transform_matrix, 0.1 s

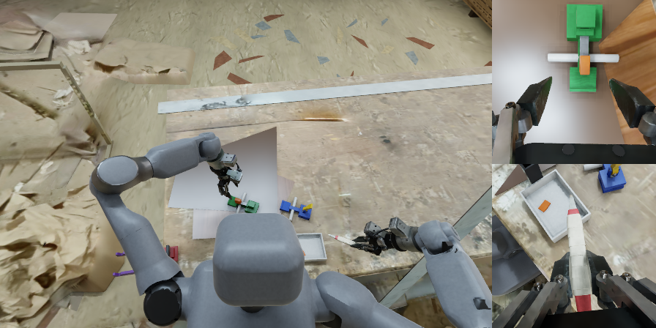R 222 -397 150, 22 45 -86, 90 -45 0, 20. L 468 61 92, -12 -32 -94, -93 36 0, 67. Camera -113 31 1141, 57 -2 -82, 0 -100 2
right matrix: 0.385 0.895 0.225 0.222 0.774 -0.446 0.450 -0.397 0.503 0.001 -0.864 0.150; gripper: 0.020
left matrix: -0.334 -0.935 -0.121 0.468 -0.878 0.356 -0.321 0.061 0.343 -0.001 -0.939 0.092; gripper: 0.067

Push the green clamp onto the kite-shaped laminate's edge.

right matrix: 0.385 0.895 0.225 0.222 0.774 -0.446 0.449 -0.397 0.503 0.001 -0.865 0.150; gripper: 0.000
left matrix: -0.334 -0.935 -0.122 0.468 -0.878 0.356 -0.320 0.069 0.343 0.000 -0.939 0.092; gripper: 0.068
